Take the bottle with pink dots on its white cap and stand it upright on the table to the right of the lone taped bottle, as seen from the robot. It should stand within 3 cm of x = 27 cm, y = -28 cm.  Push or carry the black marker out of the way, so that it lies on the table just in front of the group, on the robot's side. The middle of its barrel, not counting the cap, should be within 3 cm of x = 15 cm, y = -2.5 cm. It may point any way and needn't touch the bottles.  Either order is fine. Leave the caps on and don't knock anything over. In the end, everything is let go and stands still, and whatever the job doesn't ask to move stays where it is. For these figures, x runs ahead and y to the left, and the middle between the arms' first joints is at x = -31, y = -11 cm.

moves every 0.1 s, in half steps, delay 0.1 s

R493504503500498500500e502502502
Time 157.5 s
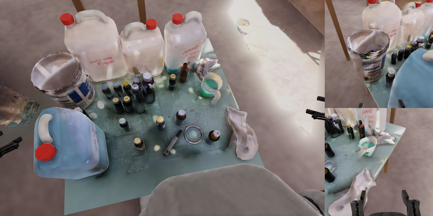C566 R636641314447557562576501565070e637611202 L373640288525558577595499469071e409622177

R472518508498492502500e504508511
R439534516498482502500e508516522
R408546521496474501500e511522535
R383552522496466501500e513526546
R361554519496460499500e513528554
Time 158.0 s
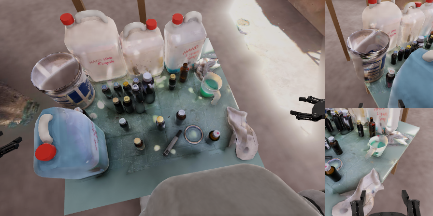C566 R620651318437559550565504576070e639614208 L373640288525558577595499469071e409622177

R348554510497454497500e513526562
R340548501499450496500e512522568
R343544487499448494500e512516570
R350540474502448490500e510508570
R365536463503448488500e508502569
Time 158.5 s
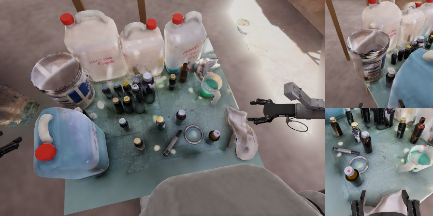C566 R582664316426564519528504596070e642619223 L373640288525558577595499469071e409622177

R383532452503450488500e507496565
R405528449505454487500e506490559
R427526448505460487500e506486550
R445522451503464486500e503484544
R462518459503472488500e502486537
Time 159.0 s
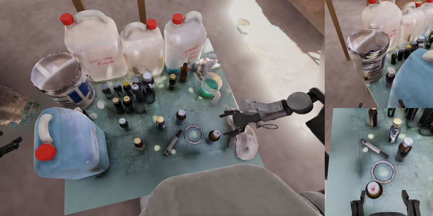C566 R560673303432573493490501600070e643617237 L373640288525558577595499469071e409622177

R476512470504480493500e501488525
R488508481503488497500e501492515
R493502492500494498500e500496508
R498500498
hold
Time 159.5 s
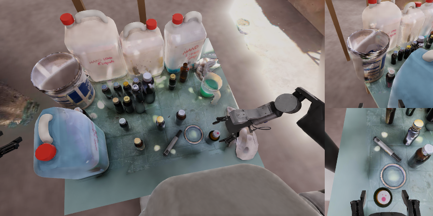C566 R557674299436575487480500598070e644615241 L373640288525558577595499469071e409622177

hold
hold
hold
R500512500500500500477
R500524500500500500477
R502530502500500500485e506466518
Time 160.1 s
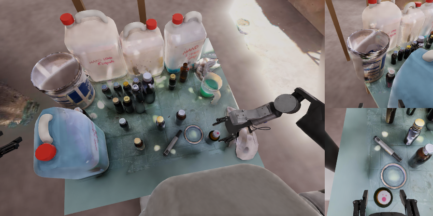C566 R557677298435575487480500598050e644614242 L373640288525558577595499469071e409622177

R503530505e507458524
R506534499
R504528499
R502518502
R502512502e501482513
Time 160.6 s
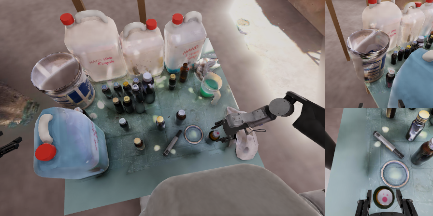C566 R557683299435575487480500598048e644610245 L373640288525558577595499469071e409622177

R502506502500500500460e502482511
R504504501500500498460
R502500502500500500465
R502502500500500500471
R502502500500500500472
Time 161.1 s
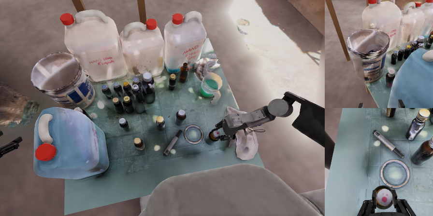C566 R557684299435575487480500598028e645608247 L373640288525558577595499469071e409622177

R502500500500500498472
R502496500
R502492500
R498480500
R496470499
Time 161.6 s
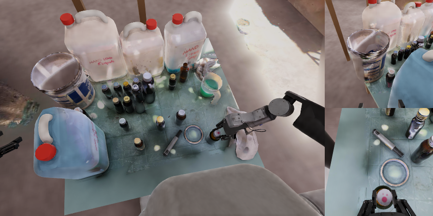C566 R558683299437576487480500598028e645608246 L373640288525558577595499469071e409622177

R496466499
R496468499
R496468499
R496470499e501494494
R496468501e503490497
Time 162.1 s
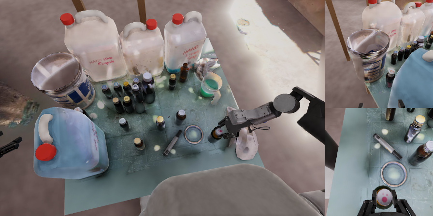C566 R557675299436576487480500598028e645609243 L373640288525558577595499469071e409622177

R498470498
R497468497
R496468499
R496466501
R496466501e503490497
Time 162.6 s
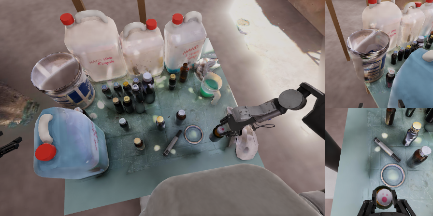C566 R557667299436576487480500598028e645609242 L373640288525558577595499469071e409622177

R498478502e502488498
R500496498
R498500498
R496496499
R496496499
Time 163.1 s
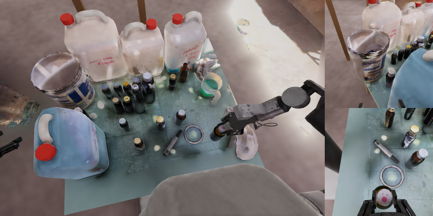C566 R557666299436576487480500598028e645608242 L373640288525558577595499469071e409622177

R498496500
hold
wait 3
R497500503e500502500
R494500511500504502490e499506504
R491500523500510502490e497512505
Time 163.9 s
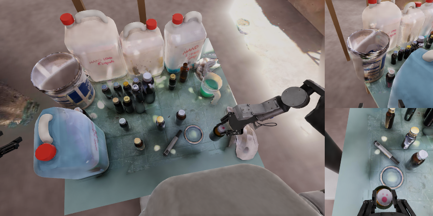C566 R556666299436575487480500598028e645609243 L373640288525558577595499469071e409622177

R487500534500516502490e496516509
R481500541502518502490e495520515
R480498545502516502490e492520519
R478498544500516502490e491520525
R478496546500516500490e490516527
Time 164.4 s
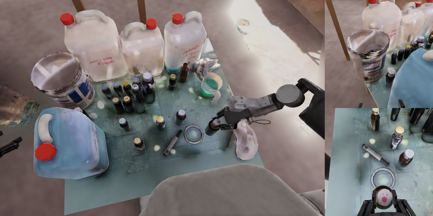C566 R552667308434575495495502600028e644613247 L373640288525558577595499469071e409622177

R481496543502512498490e490514527
R484496537502510498490e493510525
R487496530502508498490e494506519
R493496521e496504511
R497498512e499502506
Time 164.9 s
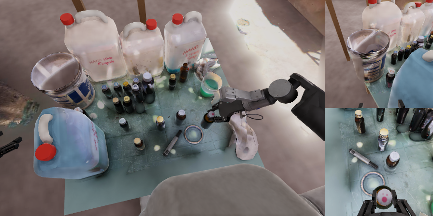C566 R548666315434575501502501600028e642615252 L373640288525558577595499469071e409622177

R501500506
hold
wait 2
R500502510500504502490e500502500
R498504528499510504490e495510505
R495508552499518506490e489524512
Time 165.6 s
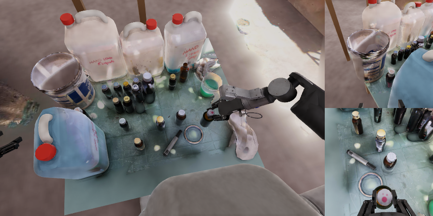C566 R548667318434575503505501600028e641617254 L373640288525558577595499469071e409622177

R490512576500526510490e481536522
R483516590497528512490e474542533
R476522601496528511490e465544548
R467522607498528508490e457540558
R458522608497526503490e451532567
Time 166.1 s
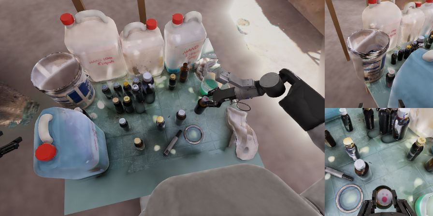C566 R544673341431570518530505595028e634624262 L373640288525558577595499469071e409622177

R452520602498520502490e447522575
R450516598501516496490e444508578
R454510592502514492490e445498574
R458502581504512491490e446488568
R467498569504510489490e455484558
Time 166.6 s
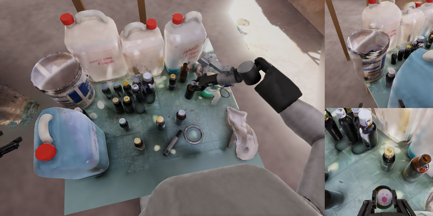C566 R534679364438573528545504589028e622627278 L373640288525558577595499469071e409622177

R477496552504506489490e464484543
R487492534503502495490e478488528
R493494515e492494510
R499498504
hold
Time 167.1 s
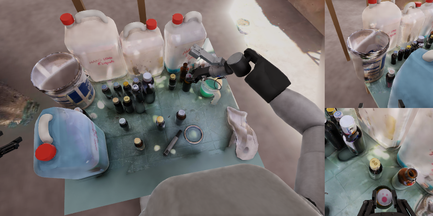C566 R531678371442576531548500588028e616625285 L373640288525558577595499469071e409622177

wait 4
R498504502
R498508502
R498510500
R500512498
R500514498
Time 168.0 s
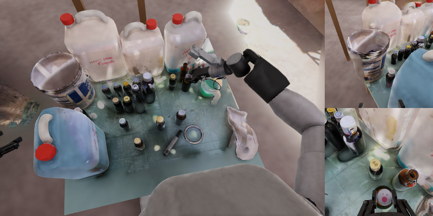C566 R531679371442575531548500588028e616626285 L373640288525558577595499469071e409622177

R500514500
R500514500
R500514500
R500514498
R500512498
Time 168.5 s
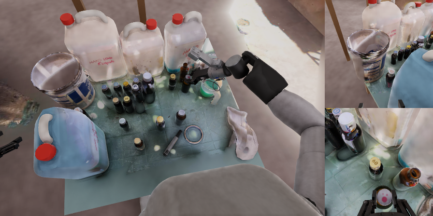C566 R531682371442575531548500588028e616626285 L373640288525558577595499469071e409622177

R500512500
R500512500
R500510500500500498520
R500506500500500498520
R500504500500500500517
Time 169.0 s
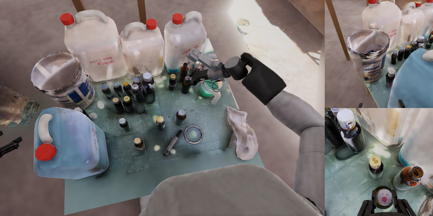C566 R531683371442575531548500588044e615627285 L373640288525558577595499469071e409622177

R502504498
R502504498
R502504498
hold
hold
hold
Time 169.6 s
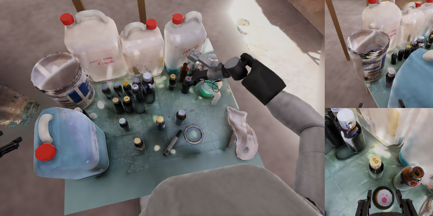C566 R531684371442575531547500588046e616626285 L373640288525558577595499469071e409622177

hold
R509468498e511488498
R524410491e530466492
R527390489e537460491
R515432497e522476494
R503482497
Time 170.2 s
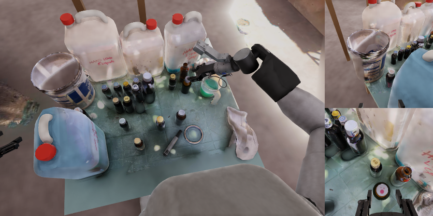C566 R535669370442575532548500588046e620622284 L373640288525558577595499469071e409622177

hold
hold
hold
R481496486502492498500e497498503
R434490445507468497500e494490511
R385484387511436496500e487480522
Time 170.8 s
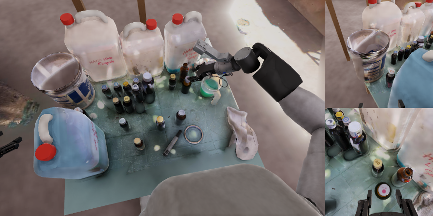C566 R530669365440575527540498592046e620620285 L373640288525558577595499469071e409622177

R365488330512410492500e479470530
R386500289511396486500e476462534
R433516277509394479500e477458532
R484526298507404475500e480458528
R517526344507422477500e483464521
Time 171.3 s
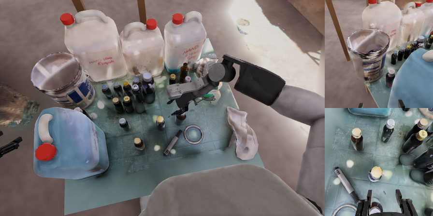C566 R509671314448583481455493589046e616613291 L373640288525558577595499469071e409622177

R523518405503452484500e489476512
R512506464501480494500e495490505
R501500494
hold
hold
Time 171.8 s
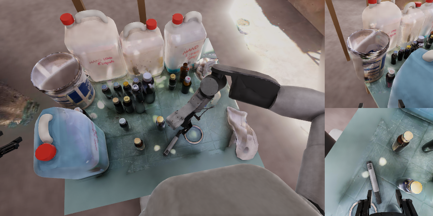C566 R512674302459587472436495577046e612610294 L373640288525558577595499469071e409622177

hold
R492532488503492495500e481506510
R483602457507472485500e443520529
R481652426509454479500e412532538
R489630426506458481500e420530530
R496560460502478490500e458516514
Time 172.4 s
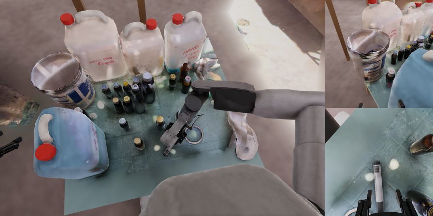C566 R510697292477593470419499559046e604613298 L373640288525558577595499469071e409622177

R496514489
hold
hold
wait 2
R500512500500502500492
R500524502500502500492
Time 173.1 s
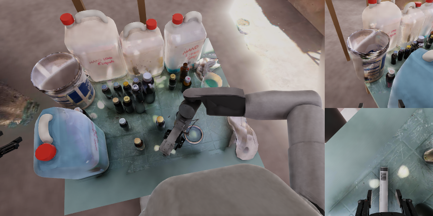C566 R509699291478593470418499557044e599615300 L373640288525558577595499469071e409622177

R500530502498502500495
R500530500
R500528500e493498505
R500524498500502500500e493494505
R502520502
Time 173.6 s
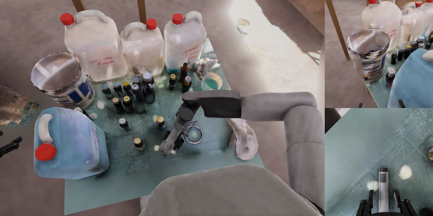C566 R509706291478593470419500558039e598616299 L373640288525558577595499469071e409622177

R500516502
R500514500
R500508498500500500460
R500504498500500500460
R500502500500500500474
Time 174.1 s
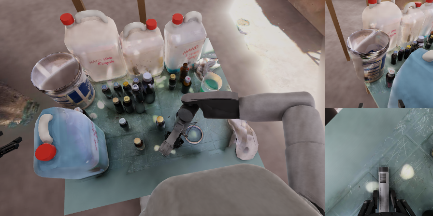C566 R509708292478593470419500559019e597617300 L373640288525558577595499469071e409622177

R500500500500500500482
R500500500500500500482
R500500500500500500482
R500496500
R500490500
R500480500
R500470500
R500466502
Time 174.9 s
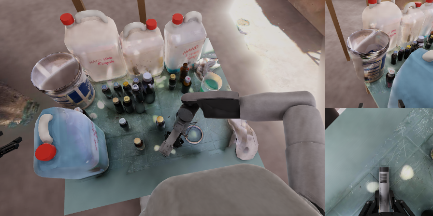C566 R509706291478593470419500558018e598615300 L373640288525558577595499469071e409622177

R502466502
R502478502e503476505
R499488504e499482504
R501496504
hold
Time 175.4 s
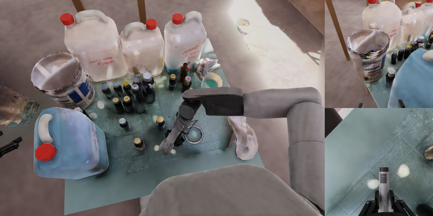C566 R509701292478593470419500559018e597610301 L373640288525558577595499469071e409622177

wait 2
R466448497499502504490e488484508
R414356480498500510490e467452520
R403332473499496512490e459440522
R446404486504496509490e477462511
R488476499
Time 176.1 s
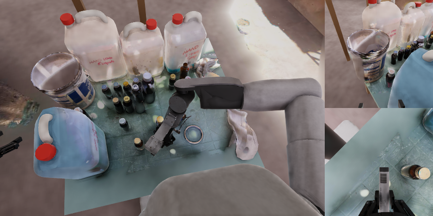C566 R495677287473591468419496558018e593605304 L373640288525558577595499469071e409622177

hold
hold
hold
R499492524500508498490e498492502
R491470578504528493490e491474504
R483436635504550489490e480452508
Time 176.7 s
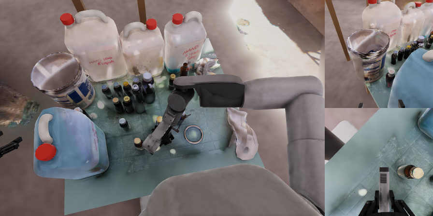C566 R495674297473592473428499569019e591599304 L373640288525558577595499469071e409622177

R477406657504560491490e474438507
R480398641503554495490e474438505
R487422591502536498490e481456502
R492462539502516500490e490480500
R496490507
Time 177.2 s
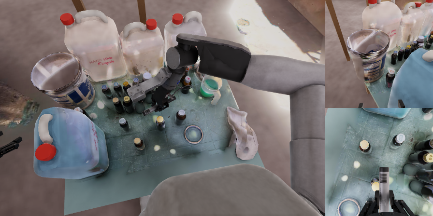C566 R492657321469594484454500589019e587591305 L373640288525558577595499469071e409622177

hold
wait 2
R486518507500502500490e487510503
R459564528499512504490e463540509
R432626543497522505490e437578509
R424676539495530503490e418606501
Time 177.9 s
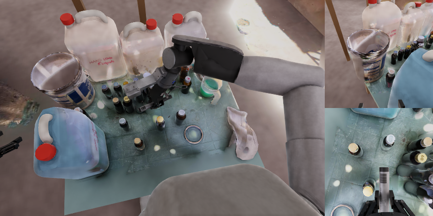C566 R484668327465593488462498593019e581597305 L373640288525558577595499469071e409622177

R430694522496530501490e414616490
R448676503494526499490e427604480
R469620491495516497490e451570481
R488554489498506498490e478532489
R495514495
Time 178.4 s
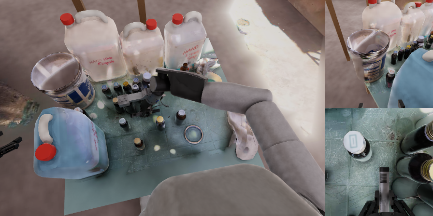C566 R473702331464593493480500598019e567616303 L373640288525558577595499469071e409622177

R500502500
hold
hold
R500506500
R500510500
R500512500
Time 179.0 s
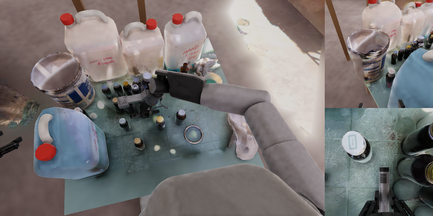C566 R473703331464593493480500598019e566618303 L373640288525558577595499469071e409622177

R498510500
R500512500
R500512500
R500512500
R498510500
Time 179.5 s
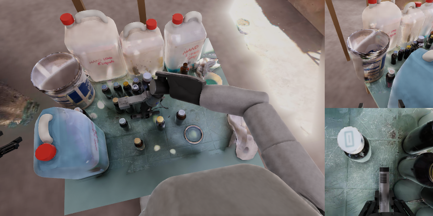C566 R473705331463593493480500598019e566619303 L373640288525558577595499469071e409622177

R500512500
R500508500
R500508500
R498510500
R500510498
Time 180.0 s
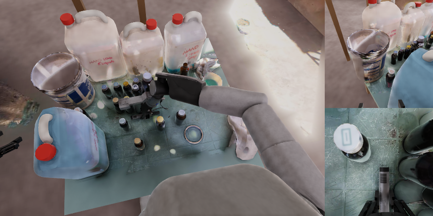C566 R473707331463593493480500598019e565620302 L373640288525558577595499469071e409622177

R500508498500500500540
R500506500500500500540
R500504500500500500540
R498502500500500500525
R498502500500500500511
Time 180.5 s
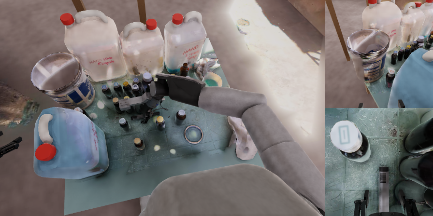C566 R473708331464593493481500598067e565620302 L373640288525558577595499469071e409622177

hold
hold
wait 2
R511464506e517480508
R534380515e555438522
R553310522e584402528
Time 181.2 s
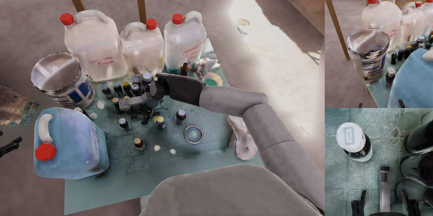C566 R476700330465593491480502598069e568617303 L373640288525558577595499469071e409622177

R545328518e574412518
R523414509e538456506
R508478502
R504498499
R504498499
